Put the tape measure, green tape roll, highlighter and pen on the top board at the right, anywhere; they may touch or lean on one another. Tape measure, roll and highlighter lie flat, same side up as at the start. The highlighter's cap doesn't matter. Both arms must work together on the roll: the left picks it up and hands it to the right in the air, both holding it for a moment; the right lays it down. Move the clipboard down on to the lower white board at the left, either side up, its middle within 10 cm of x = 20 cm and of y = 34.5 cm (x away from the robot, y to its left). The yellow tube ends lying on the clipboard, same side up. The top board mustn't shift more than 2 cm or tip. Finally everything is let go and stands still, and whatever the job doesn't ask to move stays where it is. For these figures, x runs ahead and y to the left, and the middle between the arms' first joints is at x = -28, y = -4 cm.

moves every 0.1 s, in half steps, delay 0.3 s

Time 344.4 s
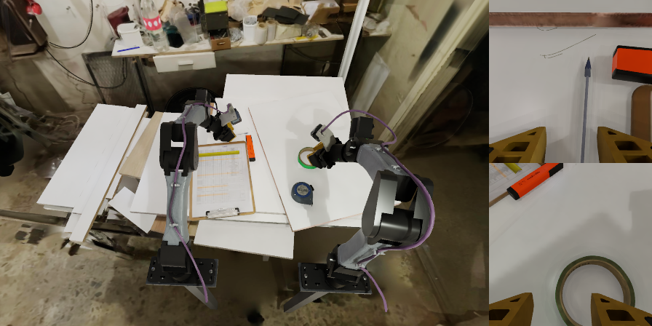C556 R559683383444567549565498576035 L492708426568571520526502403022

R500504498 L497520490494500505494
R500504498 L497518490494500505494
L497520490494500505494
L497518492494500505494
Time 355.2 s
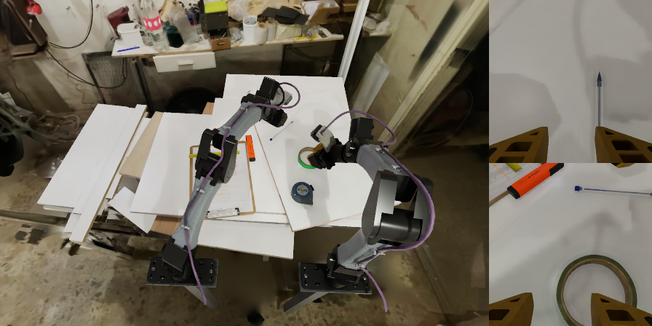C556 R559684383444567549565498576035 L536692433547575547574495433029

L444396506498488464500
L434398507496486460500
L455400513503488466500
L449404513504488463500
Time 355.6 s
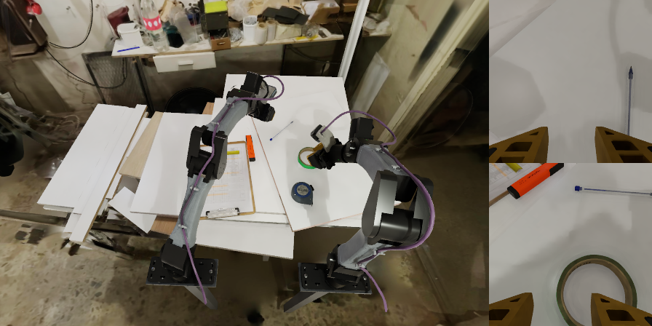C556 R559684383444567549565498576035 L524690436549575545579483441029

L446408507502488464500
L436406506502486460500
L429400509506484457500
L421402510506482455500
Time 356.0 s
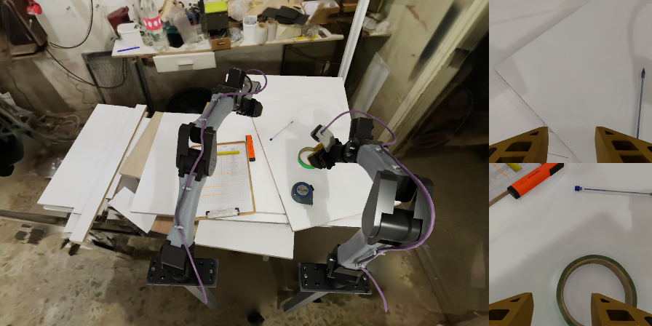C556 R559684383444567549565498576035 L513687437552573545582471451029

L422402508508484455500
L428406503510486455500
L431410495510488457500
L431412491510488457500
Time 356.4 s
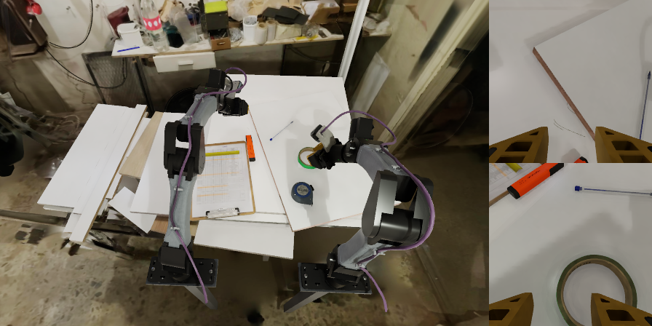C556 R559684383444567549565498576035 L499686438557569545582456463029

L431412489510488457500
L430414485512488459500
L430418481512488459500
L458416486515494468500
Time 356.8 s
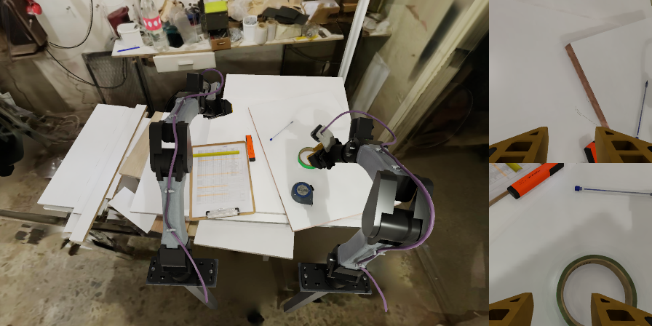C556 R559684383444567549565498576035 L484686436562562548578442476029

R488500505496508496500 L460418484517494468500
R477500512491518495500 L455422476517494466500
R470500517489526493500 L442428466515492464500
R478498518491524495500 L451426477517494470500
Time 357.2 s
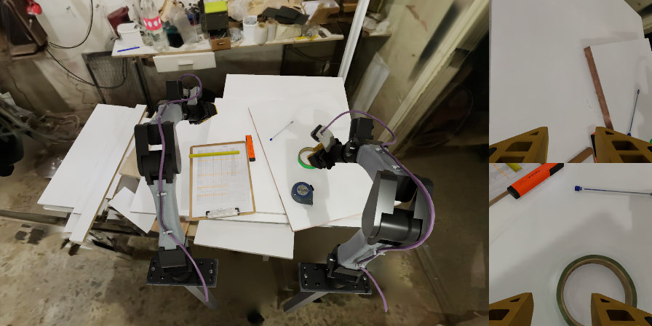C556 R559684383445567549565498576035 L471687434564556552571430487029

R480500524491530493500 L449428473517494470500
R473502531491534493500 L454430464517496470500
R464498540491538491500 L449436453515496466500
R470494537495530492500 L458434462517498472500
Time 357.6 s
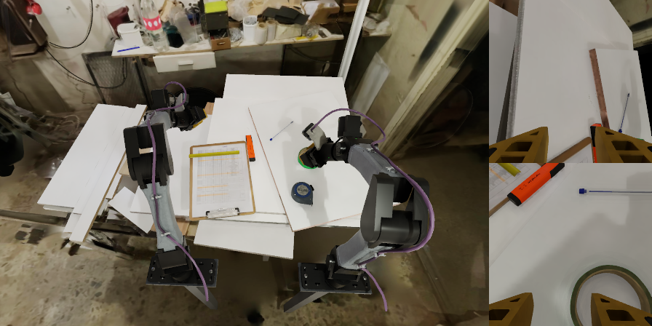C556 R553684384449571549570501571035 L461688429567549556562421495029

R473492547495534492500 L456436458519496472500
R469492555495536492500 L461440452519496472500
R460496560493540491500 L458444440517496470500
R465502550493532491500 L463440455520498476500
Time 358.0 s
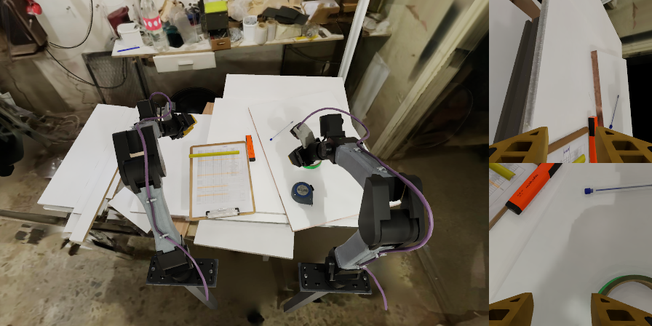C556 R545685384457576549578503563035 L452690422569542559551414502029

R469508547491534491500 L465444451520500476500
R468512545489538491500 L472448442522500476500
R460514546485540489500 L471456429519500472500
R467516535487534489500 L474452442520500478500
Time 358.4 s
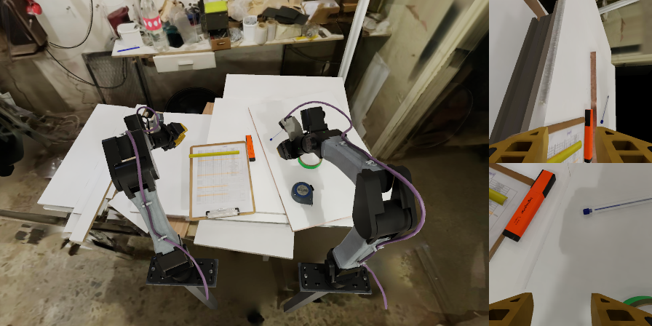C556 R537683390465579551585503553035 L444692414569535563539408508029

R469518531485534489500 L476452444520502480500
R471522531485538487500 L484456437522502480500
R463524536482540486500 L486466423520502478500
R473526527485534487500 L487464435518502482500
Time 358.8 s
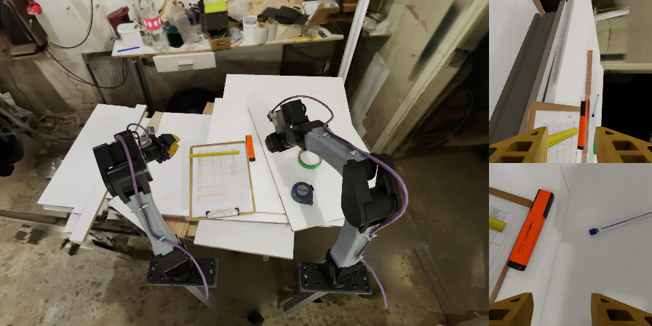C556 R528683396474581552591503542035 L439696405569527567526404511029

R472530523484532485500 L492466439520504484500
R474532523484534485500 L500472436523506486500
R471532529484534485500 L503484427519506484500
R478534520484532485500 L502486436519504486500
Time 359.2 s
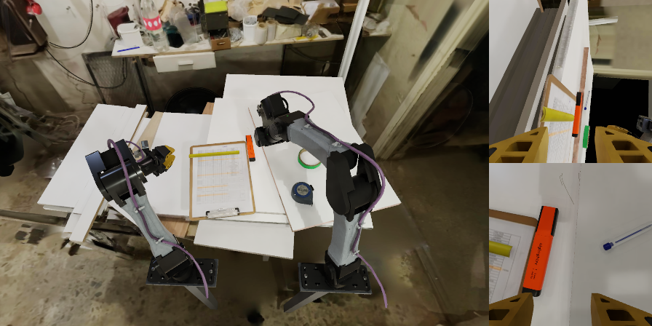C556 R519684400482585550596503529035 L435699394568519570514402513029

R483542512486524485500 L507492449517506490500
R493546509491516487500 L512500461515508492500
R497546510493512487500 L513502469514508495500
R497542512495508488500 L513500471514508495500
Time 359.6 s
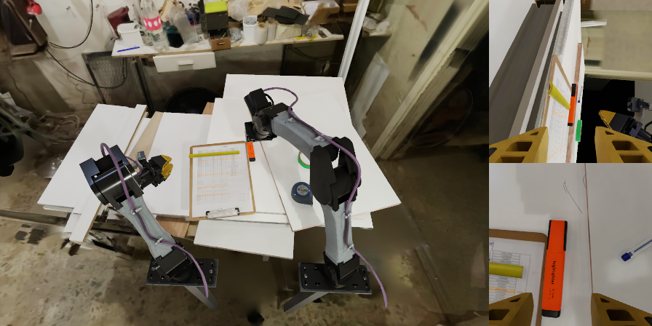C556 R512686405490587547599503517035 L434701385567512573507401511029

R495534515497506488500 L513496473512508495500
R495532513497506490500 L512492475512508497500
R495530513499506490500 L510490477512508497500
R497532510497504488500 L510494475512506497500
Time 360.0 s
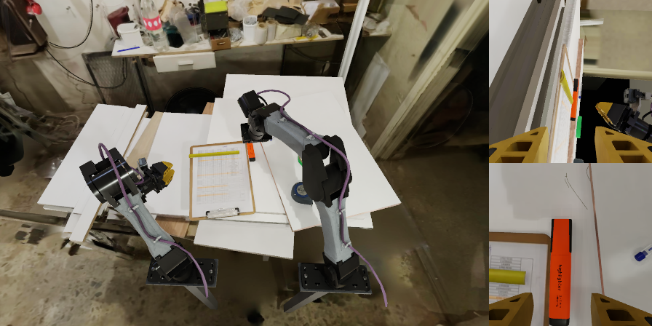C556 R510690406493589545599502513035 L435705382568510573504401510029

R497532512499504488500 L511498473510506497500
R499530512499504490500 L512492477510506497500
R503528510499504490500 L510484483510508499500
R505524510499504490500 L509480485512508499500
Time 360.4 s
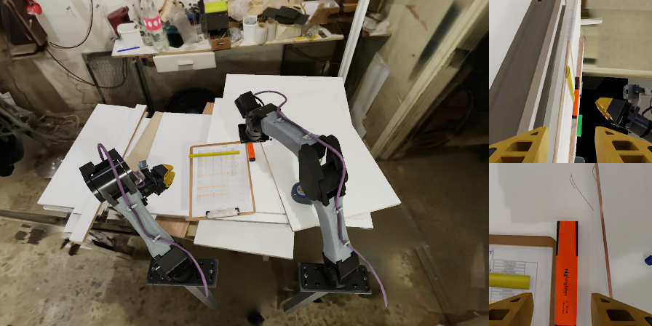C556 R508691406493589545599502513035 L435707380568508573503400509029

R505524510499504490500 L509482485510508497500
R505522510499504490500 L509482485510508497500
R505522510499504490500 L509482485510508497500
R507520505499504490500 L507484487508506497500
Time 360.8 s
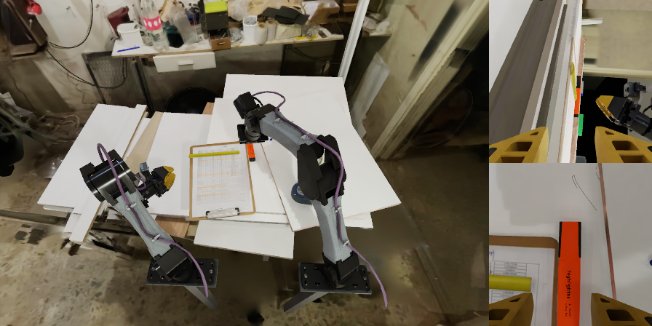C556 R507692406493589545599502513035 L436707379568508573503400509029

R508514499497502492500 L505488491504504498500
R506504499 L504492496
L500496498
hold
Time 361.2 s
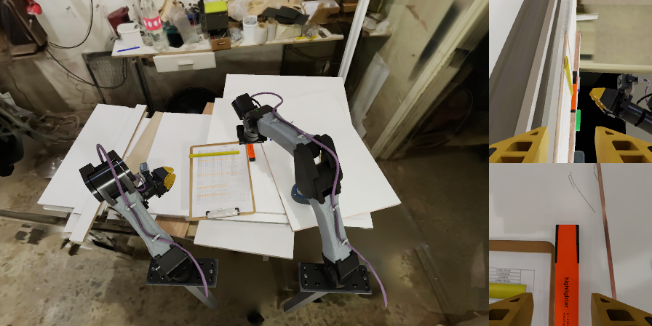C556 R507695408496589545599498511035 L436706378570505572502400505029

hold
hold
hold
hold
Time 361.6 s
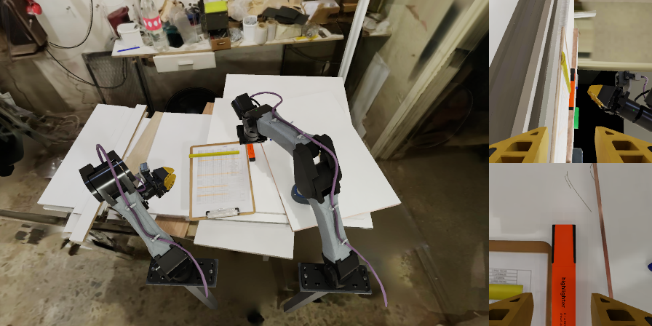C556 R508694408498589545599497511035 L437706377570504571501400504029

L498496502
L498496502
L498494504
L498496504
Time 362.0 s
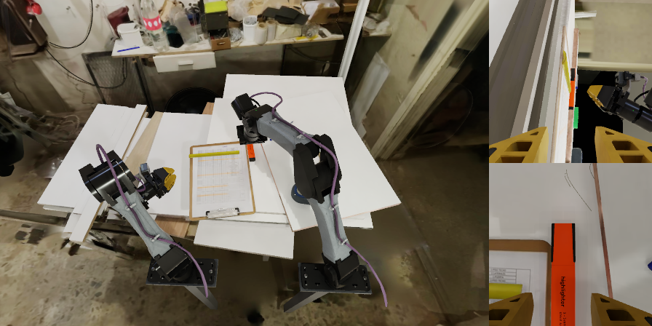C556 R508694408498590544599497511035 L437706377570504571500400505029

L498498504
hold
hold
R499520506 L519516506502506502500
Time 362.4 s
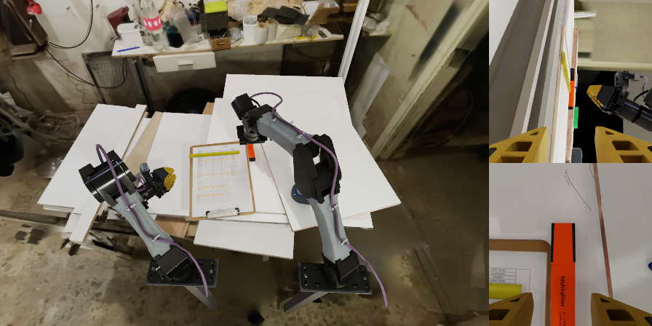C556 R508695408498590544599497511035 L437705377570504571501400505029

R497540514 L539536510502512502500
R496552517 L553538511500518502500
R494554517 L565538510496520498500
R493544515504498504500 L555522509498518500500
R495538511507498505500 L545520508498514500500
R495534511507498505500 L537520504498512500500
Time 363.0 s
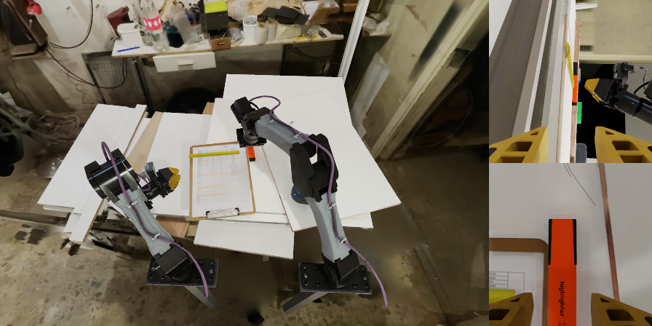C556 R508700408499591542599496511035 L442707378575504566502400503029

R497532508504498504500 L532522503498510500500
R495526511504498504500 L526522503496508498500
R497524508 L524522502496506498500
R498524504 L520522500494506499500
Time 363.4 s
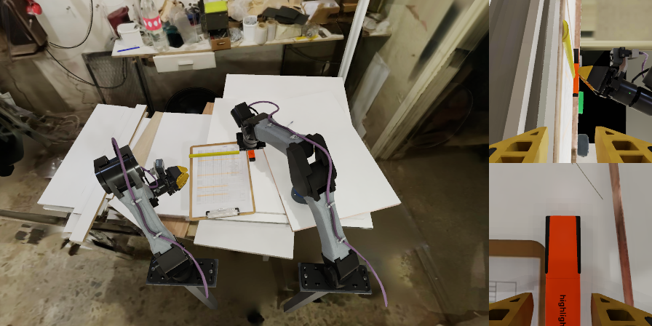C556 R507705408499590543599496511035 L449707379580504560504400502029

R500524504 L518522500494504497500
R500520504502498502492 L514522499494504497500
R500516504502498502492 L510522499494502497500
R500516502502498502495 L508522499494502497500
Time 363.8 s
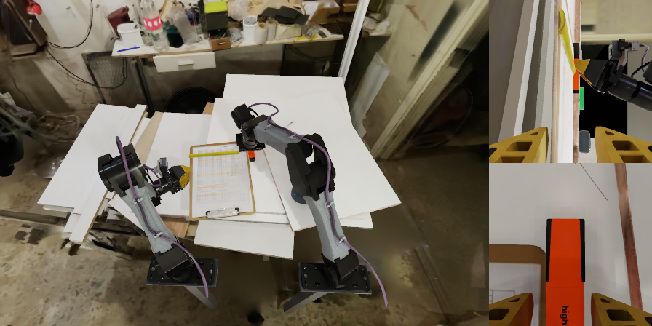C556 R507707409499590544599496511035 L452707380582504557504400501029

R500516502 L508522499494502497500
R500516502 L508522499494502497500
R500516502 L508522499494502497500
R502514500 L506518499
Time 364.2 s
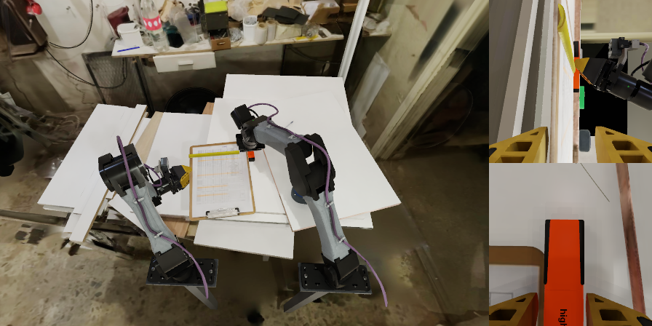C556 R507708409498590544599496511028 L453707380582504557504400501029

R502514498 L502508502
R504514496496500500472
R503514494496500498472
R503514494494498499477
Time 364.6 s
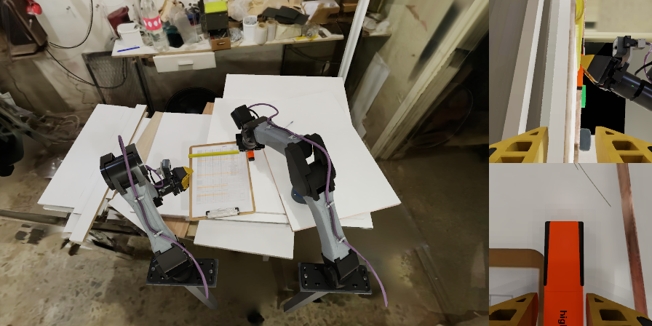C556 R506708410497589546599497511028 L454710379583504556503400503029

R503514492494498499477
R503514492496498498477
R503514494
R503514494
R505494493
R505474491
R505444491
R505414491
R504408496
R500390502 L500502498500498500470
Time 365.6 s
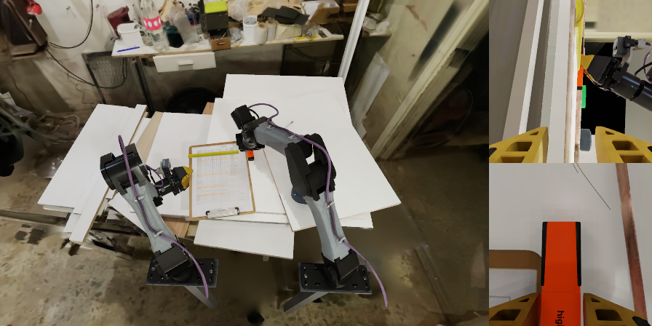C556 R506708410497589546599497511024 L454710380583504556503400503029

R502380502 L500502500500500500470
R502394502 L500500500500500500489
R502414500504502504490
R506436495
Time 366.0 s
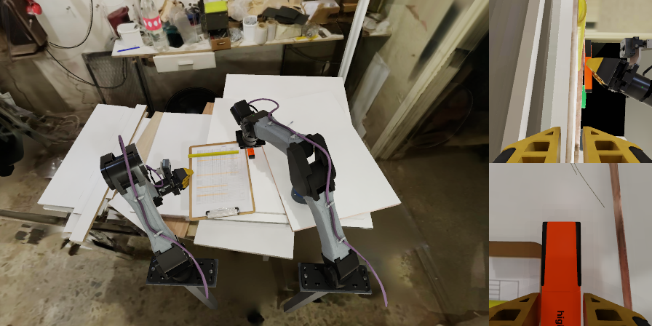C556 R507702409498590543599496512024 L454710380583504556503400503007

R504440498
R500436504509502505490
R501436508511502505490
R501440508511502505490
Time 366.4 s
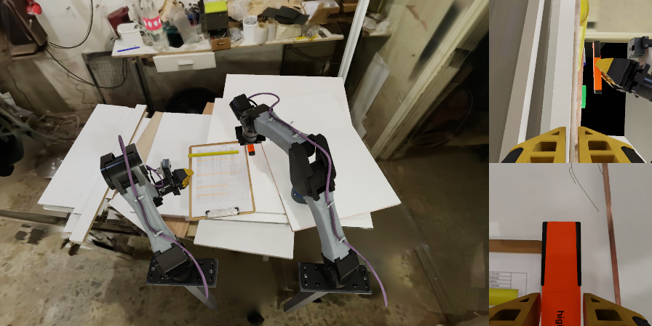C556 R507698409499591541599496512024 L454710380583504556503400503004

R501448506509502505490 L500488498
R502454504508502503490 L500474498
R500468504506500503490 L502460498
R500486502 L500448498
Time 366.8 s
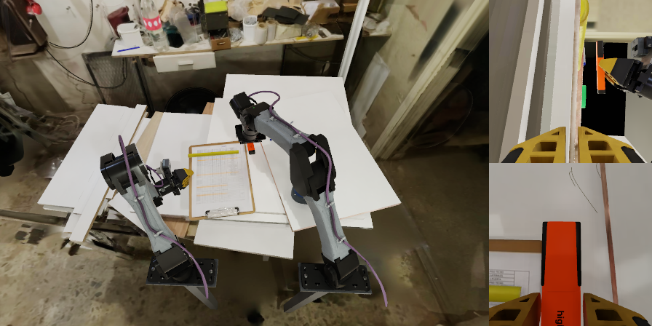C556 R507695409499591541599496512024 L454710380583504556503400503004

L500446498
R500508502 L500456498
R500508502 L504462496
R500508502 L505460491
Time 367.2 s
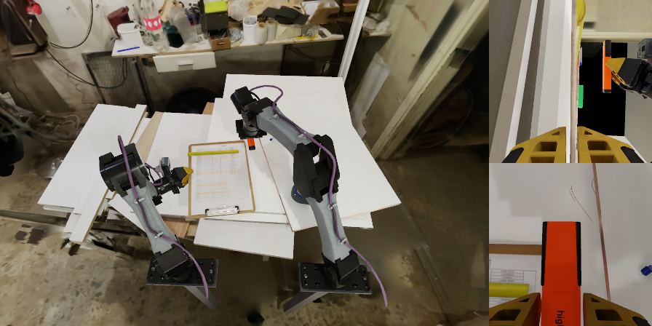C556 R507689409497589545599498512024 L453706380583504556503400503003

R500508502 L505456491
R500508500 L505452491504504498498
R500508500 L505450491506506497498
R500508500 L507452491506506497498
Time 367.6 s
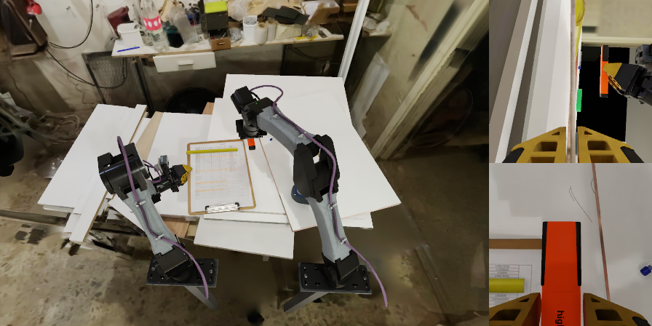C556 R507689409497589545599498512024 L453704380581507558504400506003

R500506500 L507458491506508495498
R500506500 L507464491506508495498
R500506500 L507466489506508495498
R500506500 L507466491508508497498
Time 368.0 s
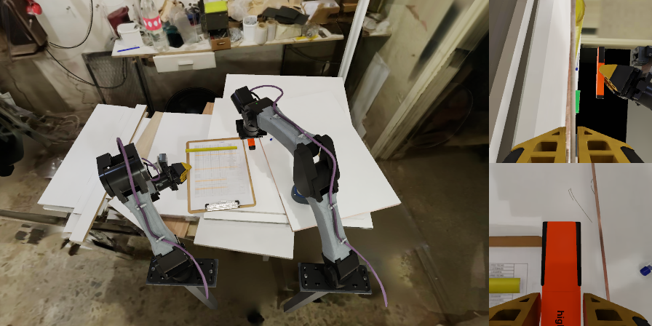C556 R507689409497589545599498512024 L453702381581507559505400506003

R500506500 L507466491508508497498
R500506500 L505464491510508499498
R500506500 L505468491510508499498
R500506500 L505478491506506497498
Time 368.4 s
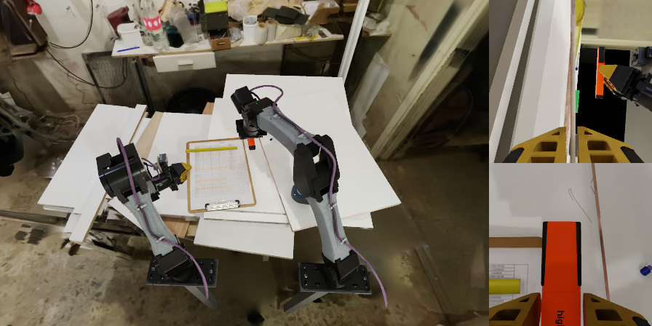C556 R507689409497589545599498512024 L453702380581508559504400508003

R500506500 L505490493504506496498
R500506500 L504494496
R500506500 L502496498
R500506500 L502496498
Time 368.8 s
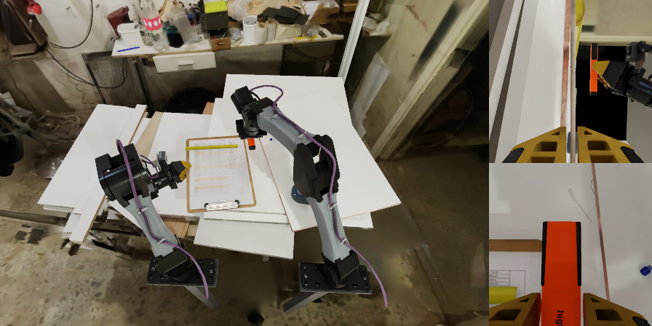C556 R507689409497589545599498512024 L453698380582506558505400504003

R500506500
R519486490 L482496504502496498498
R538468480 L463496508502492498498
R561464466 L443496514500488498498
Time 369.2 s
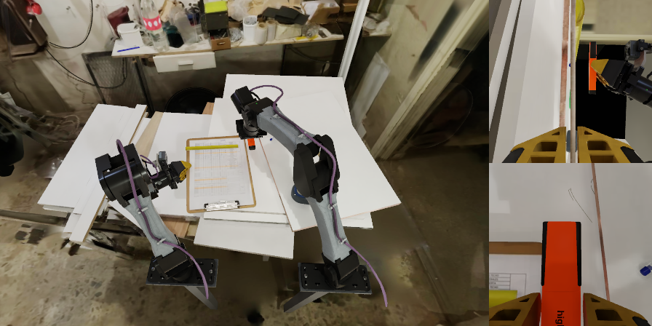C556 R507689409497589545599498512024 L453698380582506557504400504003

R573448463506500503490 L427498517500484498498
R573444463511498505490 L422500522498482496498
R546448479513496507490 L443508514496488496498
R540472482511496507490 L441512514493488493498
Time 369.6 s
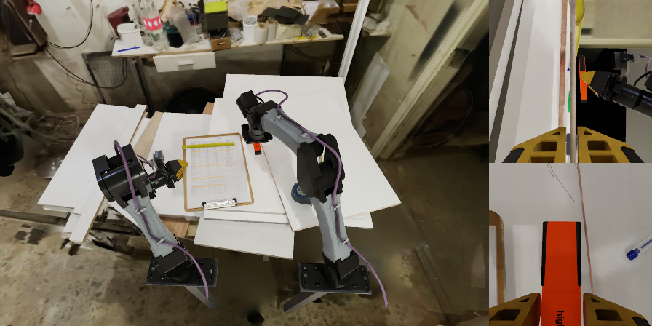C556 R515693405501592540599495511024 L449696381580505560504400502003

R542494478509494507490 L431512517493486493498
R555508468507494505490 L414512521493484493498
R540494482511496505490 L429512515493486493498
R524490496515494507490 L429512517493488493498
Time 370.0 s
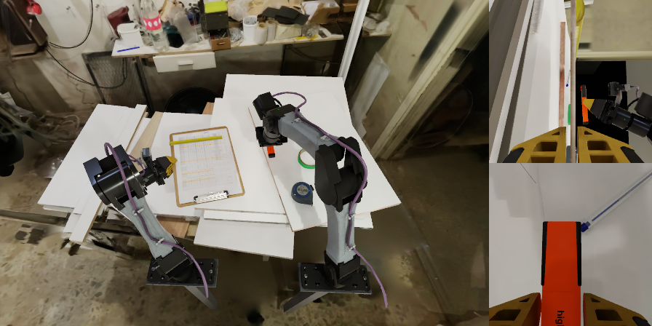C556 R526690399501591541599495509024 L439695384575505566505400501003

R510494503515494509490 L429514517491488491498
R512510497513494507490 L414514521491486491498
R508500501511496507490 L431516513491488491498
R501494506513496507490 L431516513491488491498
